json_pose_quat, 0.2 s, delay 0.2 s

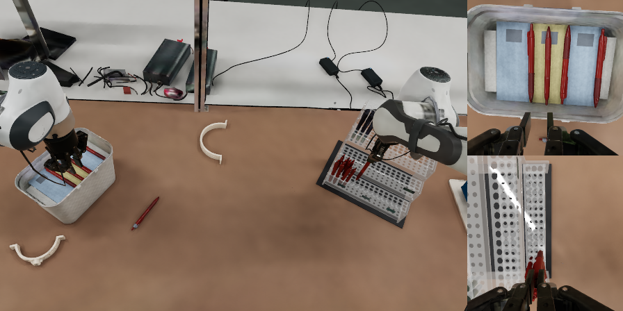R 599 -534 220, -1 1 -100, -86 52 2, 9. L 548 343 217, -1 -1 -100, 87 -50 0, 23. Camera -10 -6 1097, 57 -9 -82, -3 -100 9
{"right": {"position": [0.599, -0.534, 0.220], "rotation": [0.001, 0.492, -0.871, -0.009], "gripper": 0.009}, "left": {"position": [0.548, 0.343, 0.217], "rotation": [0.001, 0.865, 0.502, -0.004], "gripper": 0.023}}

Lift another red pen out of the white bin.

{"right": {"position": [0.610, -0.533, 0.212], "rotation": [0.005, 0.488, -0.873, 0.000], "gripper": 0.000}, "left": {"position": [0.554, 0.339, 0.214], "rotation": [-0.004, 0.871, 0.491, 0.001]}}
